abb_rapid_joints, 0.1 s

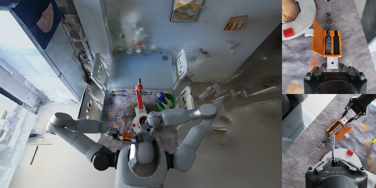R joints 35 57 -83 127 32 -41 -43, 270 -2 176, 0 27 -96, 78 61 17, 10. L joints 136 30 -44 -121 -38 11 17, 235 195 18, -5 -40 -91, -99 13 -1, 30. Camera -87 26 1425, 50 -1 -87, 3 -100 2
T_ROB_R: MoveAbsJ [35.1,57.1,-82.9,127.5,32.5,-41.4,-42.8], vmax, fine, tool0;
T_ROB_R: g_MoveTo 10.2;
T_ROB_L: MoveAbsJ [136.3,29.9,-44.2,-121.2,-37.5,10.6,17.0], vmax, fine, tool0;
T_ROB_L: g_MoveTo 30.0;

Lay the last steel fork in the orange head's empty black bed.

T_ROB_R: MoveAbsJ [32.6,54.6,-87.4,130.7,40.1,-41.2,-29.2], vmax, fine, tool0;
T_ROB_R: g_MoveTo 0.0;
T_ROB_L: g_MoveTo 0.0;
